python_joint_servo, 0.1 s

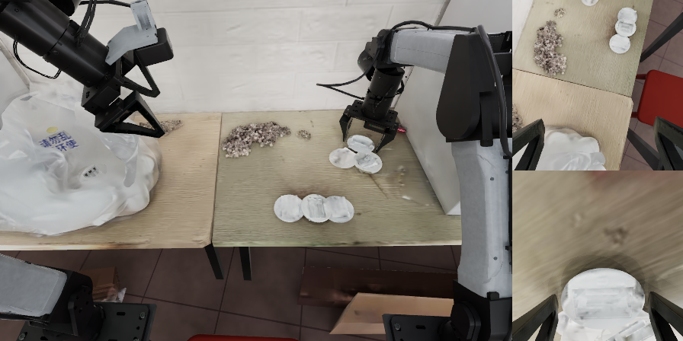R joints 8 139 115 -72 -4 33, 439 -227 20, -11 6 -99, -44 -90 -1, 80. L joints -8 81 88 -82 29 60, 259 183 266, 16 -51 -84, -95 -32 1, 97. Camera -86 5 552, 62 4 -78, 4 -100 -2
right.servo_j([0.136, 2.424, 2.015, -1.260, -0.076, 0.584])
right.gripper.move(0.080)
left.servo_j([-0.134, 1.415, 1.536, -1.430, 0.508, 1.046])
left.gripper.move(0.097)

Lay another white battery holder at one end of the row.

right.servo_j([0.136, 2.433, 2.024, -1.262, -0.077, 0.578])
right.gripper.move(0.081)
left.gripper.move(0.098)
